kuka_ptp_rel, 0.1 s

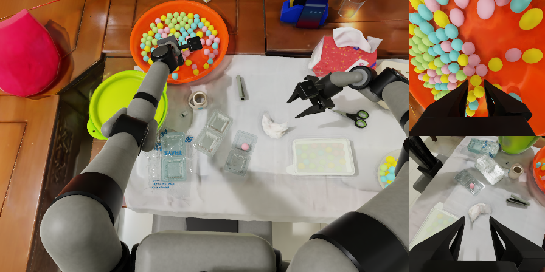R joints -65 47 -88 -52 37 -46 -75, 402 -236 146, -28 61 -74, 91 42 0, 49. L joints -36 -3 -15 -42 -55 24 -47, 643 154 26, 38 -3 -92, -88 -32 -35, 32. Camera 86 -13 907, 28 5 -96, 4 -100 -4

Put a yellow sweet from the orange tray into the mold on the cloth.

R: GRIP(50.5)
L: PTP_REL {A1 0.15, A2 -0.67, A3 1.46, A4 0.30, A5 -1.61, A6 -0.53, A7 -0.15}
L: GRIP(32.6)
